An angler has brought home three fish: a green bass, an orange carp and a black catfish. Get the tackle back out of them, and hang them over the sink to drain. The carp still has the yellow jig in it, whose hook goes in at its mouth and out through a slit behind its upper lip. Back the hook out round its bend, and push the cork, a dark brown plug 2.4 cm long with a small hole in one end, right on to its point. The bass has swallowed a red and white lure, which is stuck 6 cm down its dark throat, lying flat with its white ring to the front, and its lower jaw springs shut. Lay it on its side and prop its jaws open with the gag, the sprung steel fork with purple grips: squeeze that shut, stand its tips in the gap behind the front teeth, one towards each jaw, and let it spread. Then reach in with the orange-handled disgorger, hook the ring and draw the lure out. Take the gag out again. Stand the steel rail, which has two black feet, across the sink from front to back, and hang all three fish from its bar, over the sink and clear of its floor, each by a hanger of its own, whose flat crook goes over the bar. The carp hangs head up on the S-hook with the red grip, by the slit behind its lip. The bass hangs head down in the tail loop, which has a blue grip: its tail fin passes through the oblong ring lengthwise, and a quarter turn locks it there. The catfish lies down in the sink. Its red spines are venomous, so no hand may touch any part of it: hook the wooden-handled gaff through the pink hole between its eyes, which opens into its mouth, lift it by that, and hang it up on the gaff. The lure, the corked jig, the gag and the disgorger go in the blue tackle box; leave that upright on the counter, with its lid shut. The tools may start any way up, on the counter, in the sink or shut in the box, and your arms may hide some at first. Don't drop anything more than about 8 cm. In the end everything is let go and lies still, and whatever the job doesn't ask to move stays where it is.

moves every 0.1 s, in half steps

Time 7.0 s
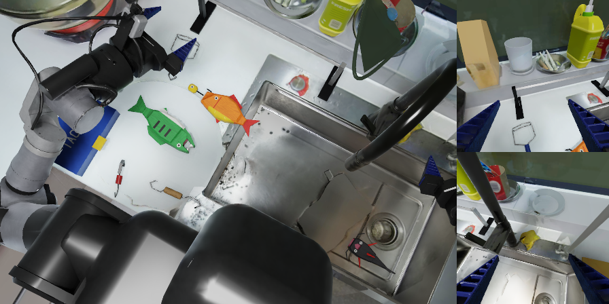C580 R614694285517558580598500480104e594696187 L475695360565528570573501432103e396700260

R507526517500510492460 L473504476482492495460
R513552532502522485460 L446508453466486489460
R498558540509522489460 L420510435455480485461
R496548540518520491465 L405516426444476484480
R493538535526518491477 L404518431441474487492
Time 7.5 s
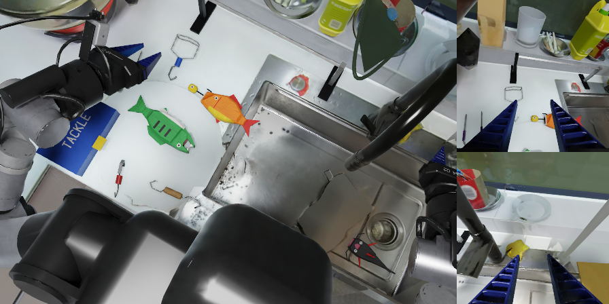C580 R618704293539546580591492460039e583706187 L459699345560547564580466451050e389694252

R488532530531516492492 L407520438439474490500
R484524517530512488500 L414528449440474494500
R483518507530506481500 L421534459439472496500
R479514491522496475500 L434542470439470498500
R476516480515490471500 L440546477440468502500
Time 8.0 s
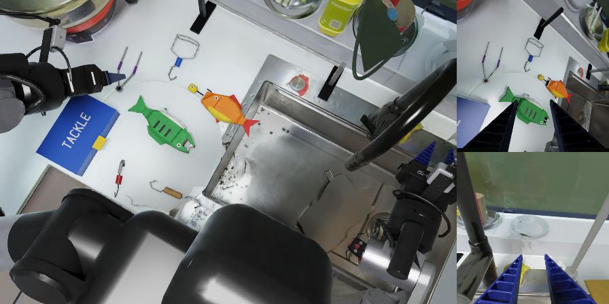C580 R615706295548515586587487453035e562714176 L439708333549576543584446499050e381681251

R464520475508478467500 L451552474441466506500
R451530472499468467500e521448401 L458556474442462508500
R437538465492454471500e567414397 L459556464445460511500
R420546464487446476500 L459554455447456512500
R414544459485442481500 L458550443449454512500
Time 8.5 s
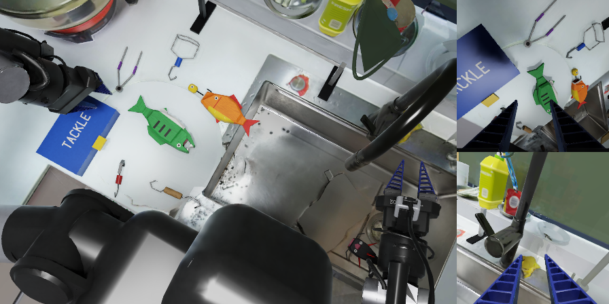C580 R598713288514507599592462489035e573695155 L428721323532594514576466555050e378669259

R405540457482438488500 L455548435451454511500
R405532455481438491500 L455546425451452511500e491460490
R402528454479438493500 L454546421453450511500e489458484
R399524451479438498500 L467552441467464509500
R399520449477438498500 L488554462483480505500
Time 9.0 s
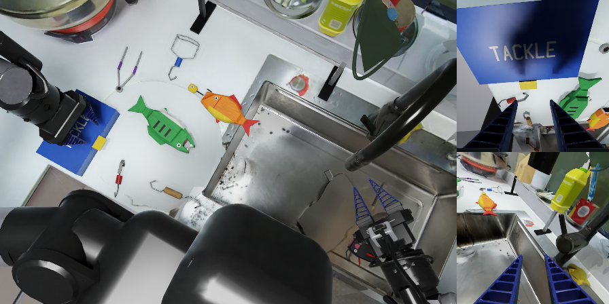C580 R572720276459524588579461547035e598661158 L419734307523597490550497587050e376663257

R403522441477442498500 L497532480492492502500
R408522438475444499500 L498510492
R410524435473448501500 L500500500
R412524437474452503500
R409528442472456504500 Le498486501
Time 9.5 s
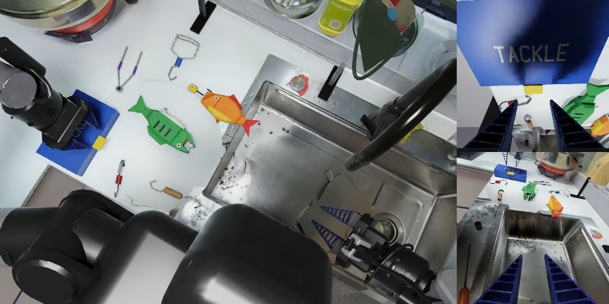C580 R547727259424541550546479586035e607650173 L419736305523597488548500588050e376663256

R405528449472458504500 Le498486501
R399530457475460499500 L497500497
R397534464480460495500
R397534470484458488500
R400540475486456481500
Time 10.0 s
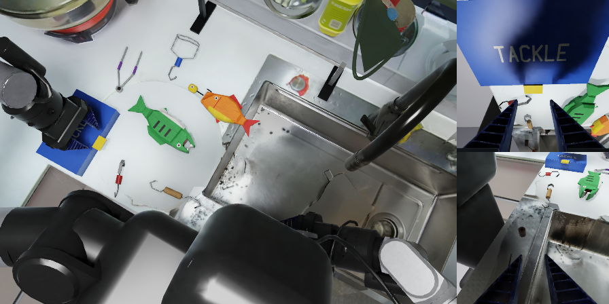C580 R522737249416554510511498599035e609663190 L419736305523597488548500588050e376662256

R408542482495456472500
R418546487498456463500
R452522490501474479500
R484502496503492497500
hold
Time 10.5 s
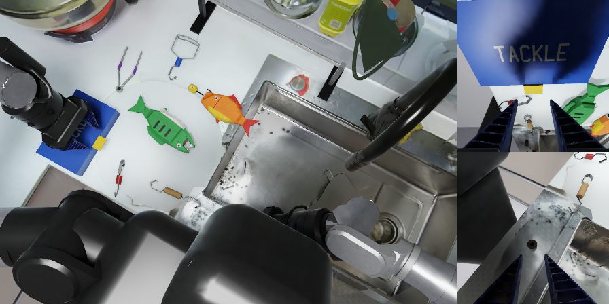C580 R509744247427568492488500599035e607670212 L419736305523597488548500588050e376662256

Re500494506
Re500494506
hold
hold
hold
L507526496500500500495
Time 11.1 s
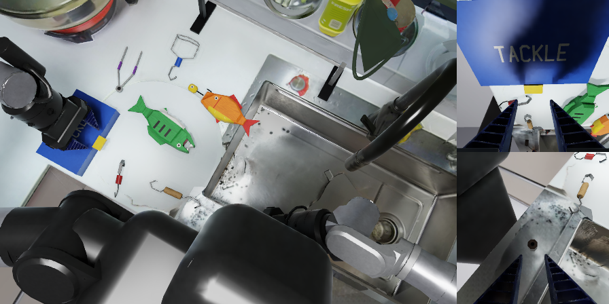C580 R509744246427568492488500599035e607670213 L419736305523597488548500588050e376662256

L516552489500498500495
L515544488498498501495
L511526493
L506514500
L504510499
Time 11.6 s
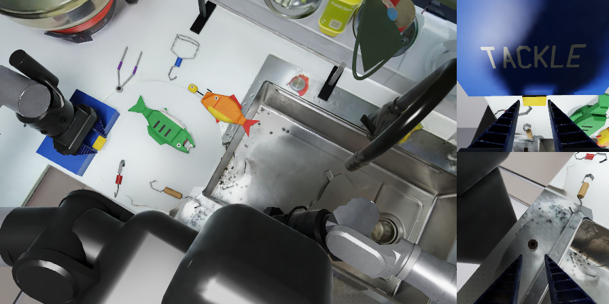C580 R509744246427568492488500599035e607670213 L421745303523597488547500588043e377664256

L502506499502500499495
L502502499500500500495
L500500500500500500495
L501500502500500500495
L501500502500500500495
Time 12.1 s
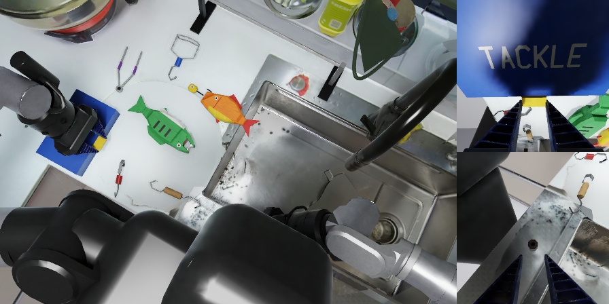C580 R509744246427568492488500599035e607670213 L422745303523597488547500588036e377665256

L501500502500500500495
L500500500500500500495
L500500500500500500495
L500500500500500500495
L496478501501500502508
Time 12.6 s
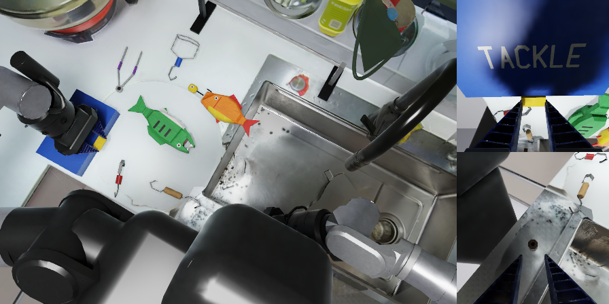C580 R509744246427568492488500599035e607670213 L422744303523597488547500588034e377664256

L495454504
L488436508
L480428512503500503500
L470430519
L463432523
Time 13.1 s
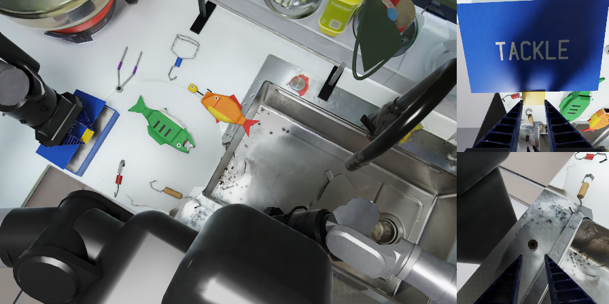C580 R509744246427568492488500599035e607670213 L417728305522597488548500588034e376659256

L454440527504498505500
L448444529504498507500e498450509
L444454532505498511500e500444506
L441462533508498514500
L460478519505500511508
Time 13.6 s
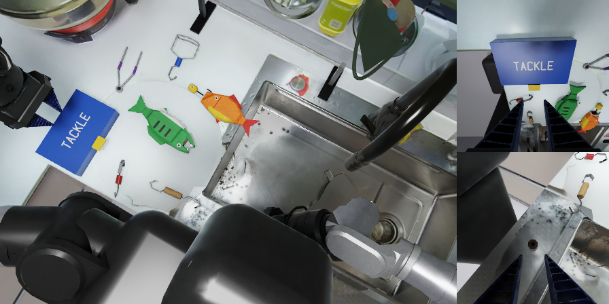C580 R509744246427568492488500599035e607670213 L404716312514599493547500588032e376650257

L458484522505498511500
L445484527506500513500e503462503
L458488522505498509508e504460501
L464496518505498509500
L464500518505500509500
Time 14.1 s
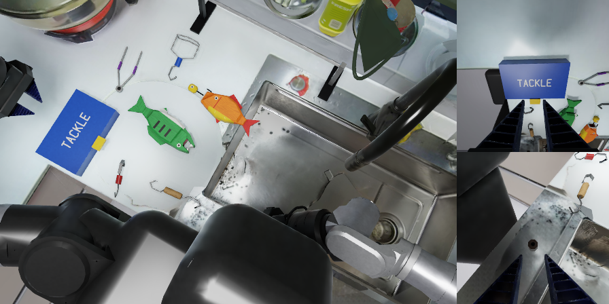C580 R509744246427568492488500599035e607670213 L395713317505600497547500588029e376644258

L465500518504500507508
L473500516504500505500
L478500512504498505500e502478501
L481502507502498506508e504476501
L483502505
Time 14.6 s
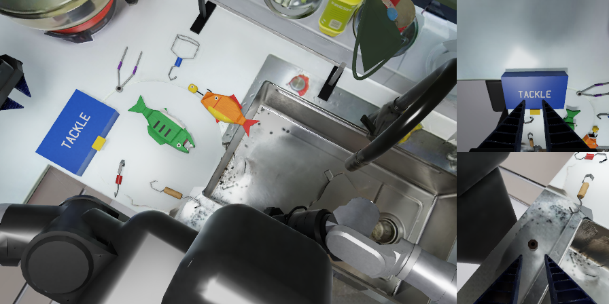C580 R509744246427568492488500599035e607670213 L388713321500600500547500588027e377641259

L486502508501500504500
L486504508503500503508
L487504506
L488504503501500502500
L492502502501500502508
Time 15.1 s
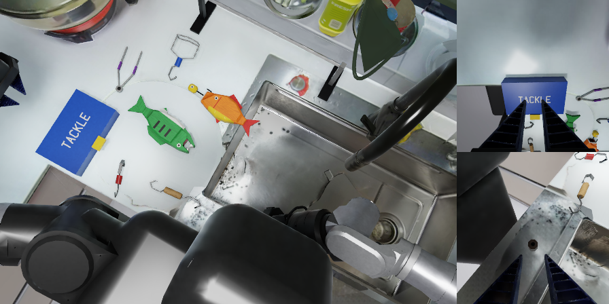C580 R509744246427568492488500599035e607670213 L385714323498600502547499588024e377641259

hold
hold
L498502501500500500508
hold
hold
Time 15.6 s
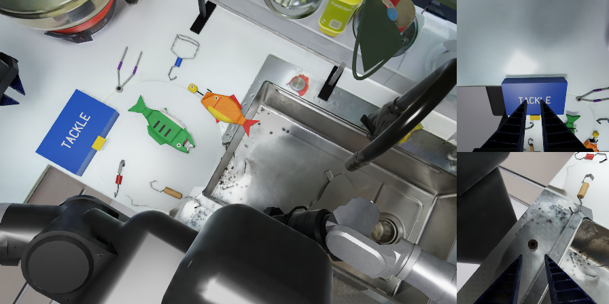C580 R509744246427568492488500599035e607670213 L385714323498600502547499588022e377641260

L500500500498498501508
hold
hold
L499500498500500500508
hold
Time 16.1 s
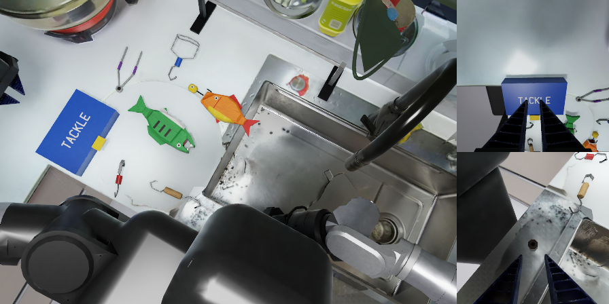C580 R509744246427568492488500599035e607670213 L385714323498600501547500588019e377641260

hold
L499500498500500500508
hold
hold
L500500500501500502508
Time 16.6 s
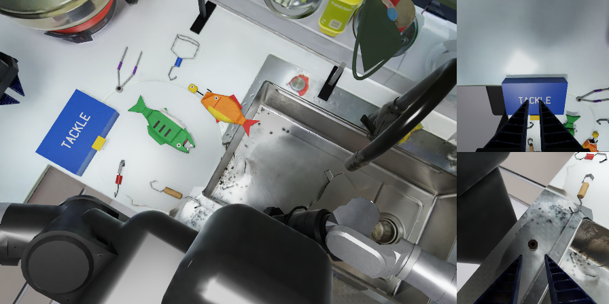C580 R509744246427568492488500599035e607670213 L385714323498600501547500588017e377641260

hold
hold
L501500502500500500508
hold
hold
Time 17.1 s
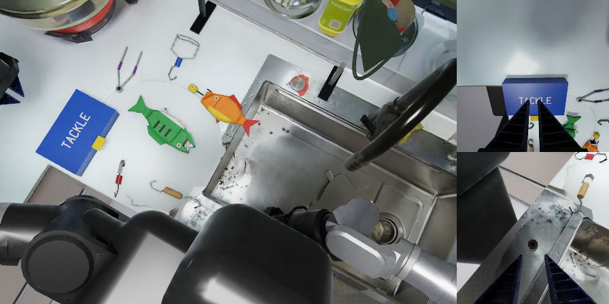C580 R509744246427568492488500599035e607670213 L385714323497600501547500588014e377641260

L500500500500500500508
hold
L524514487498500494532
L547528475495500489533
L538524479495502491520
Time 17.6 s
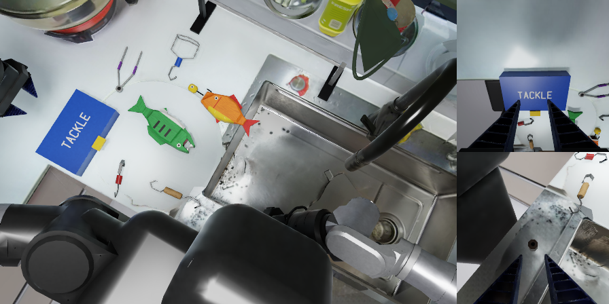C580 R509744246427568492488500599035e607670213 L390717320501600499547500588044e377641259

L538524481496502493500
L551530474495500489500
L559534467492500488500
L536522480496500493500
L536522482496502493500
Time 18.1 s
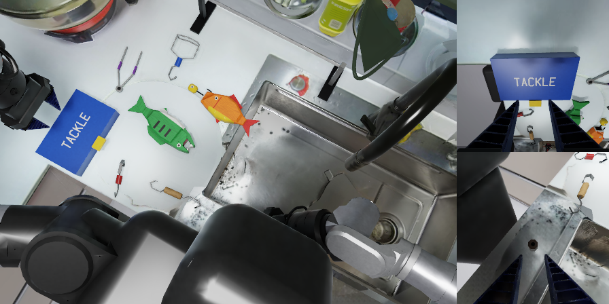C580 R509744246427568492488500599035e607670213 L401724314509599495547500588046e376643258

L549530476495500489500
L560534469492502488500
L538522479495502491500
L536524480496502493500
L547534475495500491500
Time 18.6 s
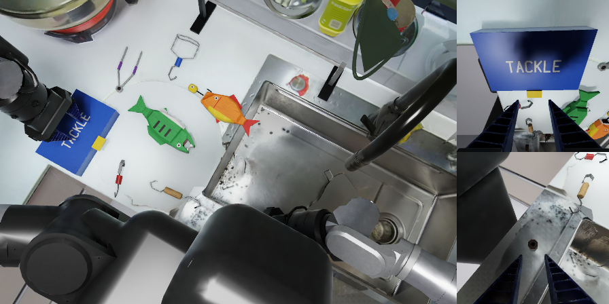C580 R509744246427568492488500599035e607670213 L411730309517598491547500588046e376644258

L550536472495500489500
L536524482496500493500
L524526487
L517530493499502498500
L512528492
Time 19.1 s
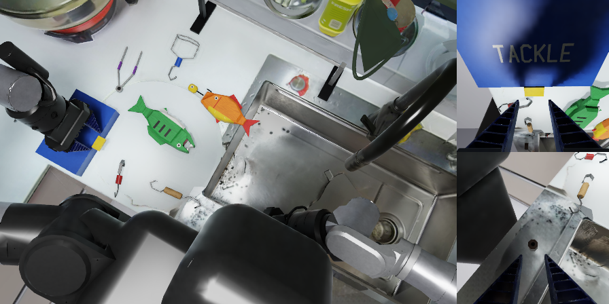C580 R509744246427568492488500599035e607670213 L420739304522597488547500588046e376646260

L509518495
L507516496
L506516498
L504510499
L504510499
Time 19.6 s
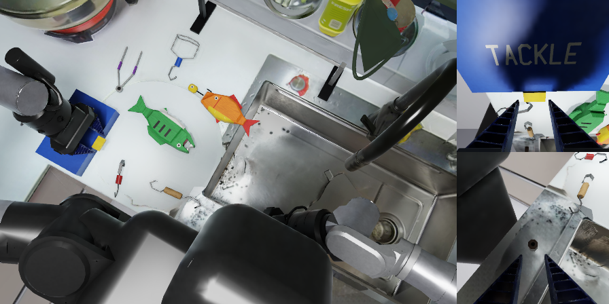C580 R509744246427568492488500599035e607670213 L421743303522597488548500588046e377646261

L504512501
L506512498
L504508499
L502506499
L502506501
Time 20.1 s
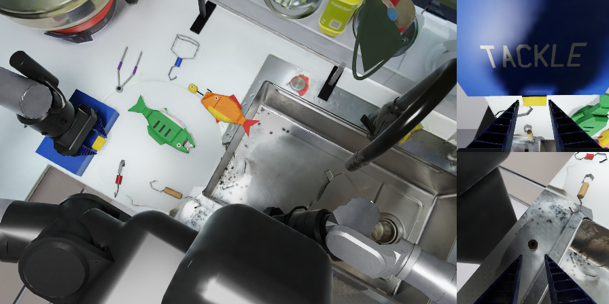C580 R509744246427568492488500599035e607670213 L421745303522597488547500588046e377646262

L502504501499500498483
L501502502499500498483
L501500502500500500491
L500500500500500500495
L500500500500500500495
L500500500500500500495
L500500500500500500505
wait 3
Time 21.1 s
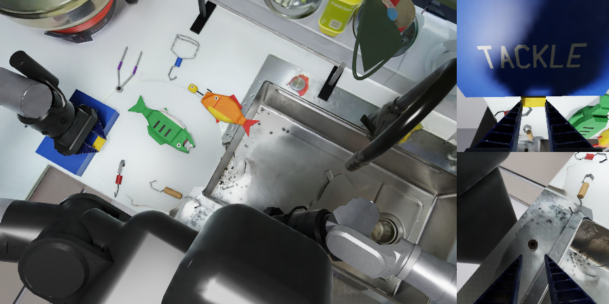C580 R509744246427568492488500599035e607670213 L422746303523597488547500588034e377646262

L499480502
L497460503
L491444506502500501500
L486436510
L479436514503500503500
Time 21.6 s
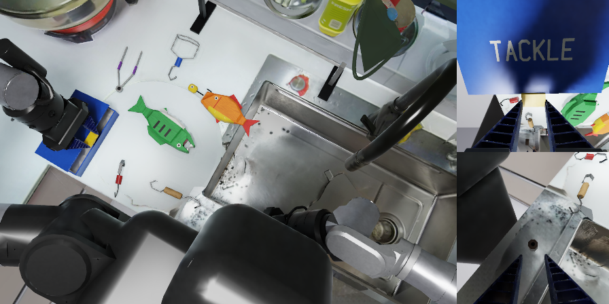C580 R509744246427568492488500599035e607670213 L419733304522597488548500588034e376645258

L474438518
L466442522
L461446525502500501500
L454452529504498507500
L450456530507498511500
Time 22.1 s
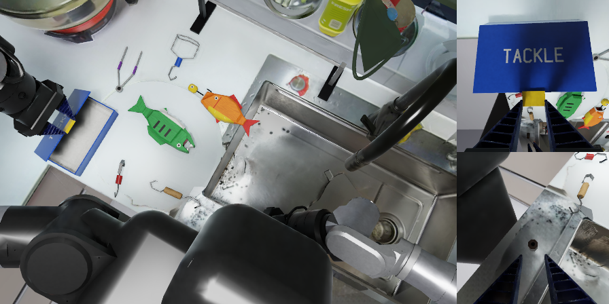C580 R509744246427568492488500599035e607670213 L410719309518598490548500588034e376643257

L446464531508500512500
L444470532508500514500
L441478535509500516500
L444484532508500514500
L462492521505498509500
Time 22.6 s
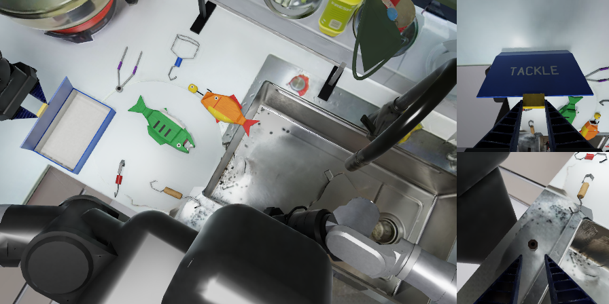C580 R509744246427568492488500599035e607670213 L396713317507600496548500588034e377641258

L467498517504498507500
L465500518504500507500
L469502517504500507500
L475502513504500505500e503484503
L480502510503500503500e503482503
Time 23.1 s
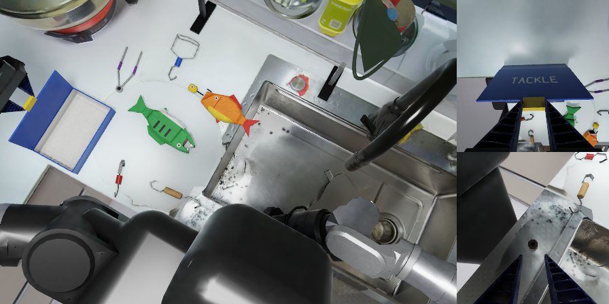C580 R509744246427568492488500599035e607670213 L389713320502600500548500588034e377640259

L484502509501500504500
L486504508501500504500
L486504508
L487506506501500504500
L487506506
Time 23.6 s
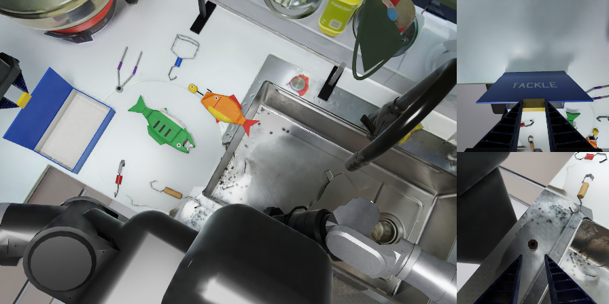C580 R509744246427568492488500599035e607670213 L386713322499600501547500588034e378639260

L492504502
L498504501
hold
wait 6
R493516498499502498493 L493504504496500495500
R486534495499504498493 L484502509492500486500
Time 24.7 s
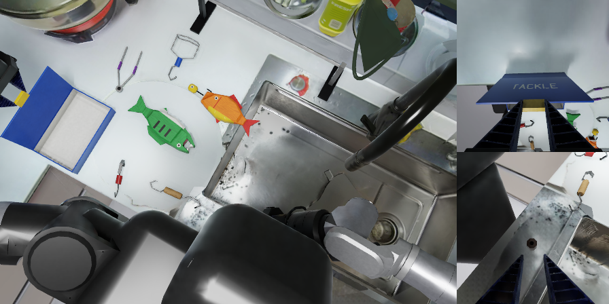C580 R509746246428569493489499599030e606671213 L384714323502600499548500588034e378638261

R477532492 L480504510491498482500
R476524494 L480506510491498484500
R479518498 L488504508495498491514
R481516497 L495502504498498499512
R487512497 L521476509510504497507
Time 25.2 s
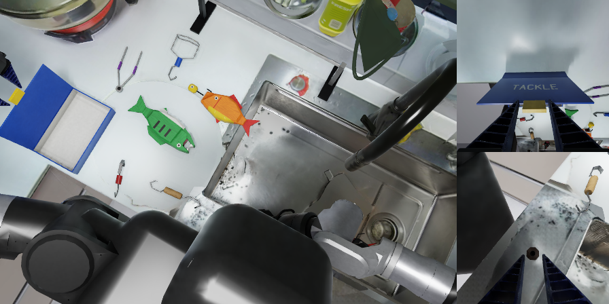C580 R504751246428569493490500599028e604676215 L382714325511599495547499588045e379639266

R491508496 L540450518520508497500
R496504499499502502472 L576462535539516491500
R496502499499500502472 L609484549555522487500
R498502501500500500484 L620494544555522487490
R500502500500500500484 L622494544553522488490
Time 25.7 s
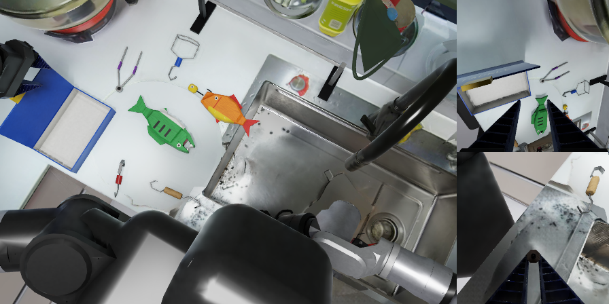C580 R503752245427568493490500600017e604677215 L404708335521592533557462573039e376646252

R500502500500500500484 L623498539548518487495
L623502535543512484500
L622506531535508484500
L623510526529504486500
L626514522519496485500
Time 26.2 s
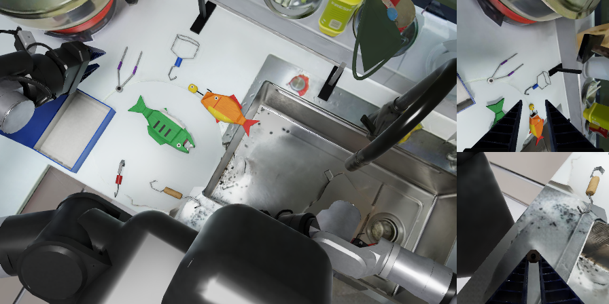C580 R503752245427568493490500600017e604677215 L434709346532572561553433552036e376655250

L628520515510492485500
L627526509498486486500
L627532501485480483500
L621538496468474488500
L615548489454470492500
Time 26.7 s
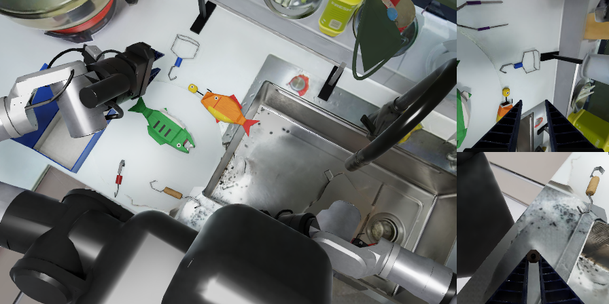C580 R503752245427568493490500600017e604677215 L465717346531576557532436570036e383654278

L589550492447474504500e597516650
L570562491433468514500e613606633
L575570486427484528500e648626638
L583574471425510543500e683606641
L567564471438538554500e686564621
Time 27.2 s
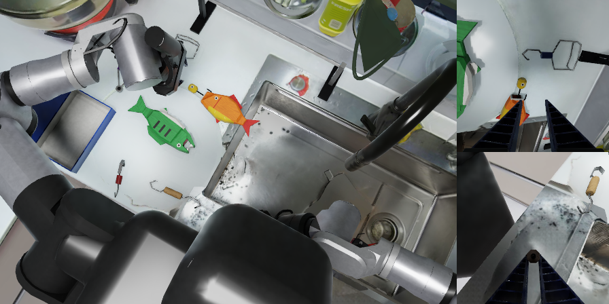C580 R503752245427568493490500600017e604677215 L475733344510597520533477592036e404666302

L541550483458554557500e667524587
L511542503485536535500
L492550508496518518500
L492532502498508507500
L498508501
